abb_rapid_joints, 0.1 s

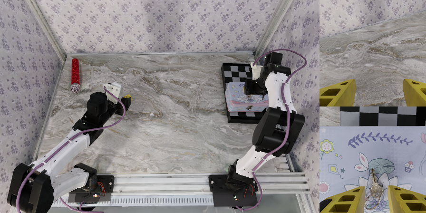R joints -19 97 84 -56 -5 -17, 374 -413 151, 35 -3 -94, -1 -100 3, 22. L joints -24 60 33 6 1 1, 331 166 192, 85 -37 -37, -40 -92 -1, 48. Camera -175 0 952, 51 1 -86, 0 -100 -1
T_ROB_R: MoveAbsJ [-18.6,97.3,84.1,-56.4,-5.2,-17.1], vmax, fine, tool0;
T_ROB_R: g_MoveTo 22.2;
T_ROB_L: MoveAbsJ [-24.2,60.3,32.6,6.2,0.9,0.7], vmax, fine, tool0;
T_ROB_L: g_MoveTo 47.9;

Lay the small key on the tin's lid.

T_ROB_R: MoveAbsJ [-19.3,97.6,85.4,-57.8,-6.6,-16.8], vmax, fine, tool0;
T_ROB_R: g_MoveTo 22.5;
T_ROB_L: g_MoveTo 49.0;
